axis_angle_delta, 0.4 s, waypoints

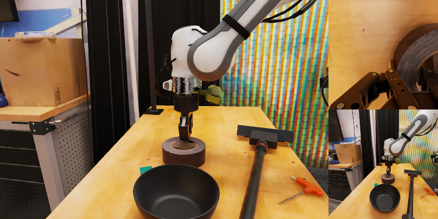R 534 -53 34, -1 3 -100, -2 100 3, 31. Camera 431 545 335, 26 -92 -29, -96 -26 -4

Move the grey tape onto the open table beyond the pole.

position: 0.6 -0.6 -0.7; rotation: -0.77 -0.18 -0.60 2.0; gripper: 0.0
